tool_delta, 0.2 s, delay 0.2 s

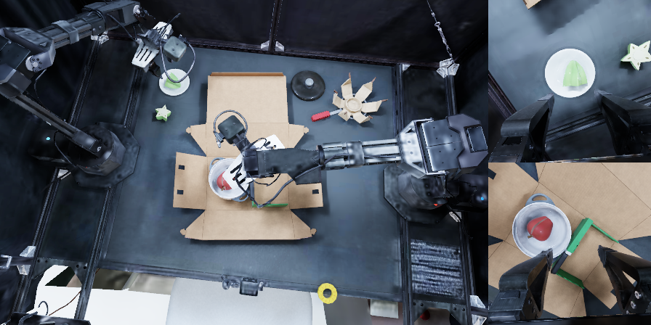R 20 752 225, -10 95 30, 79 -11 60, 61. L -232 811 545, 17 98 -7, -45 1 -89, 57. Camera 897, 1 96 29, 100 -1 0

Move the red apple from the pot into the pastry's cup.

R513446496514493482501 L500500500500500500501
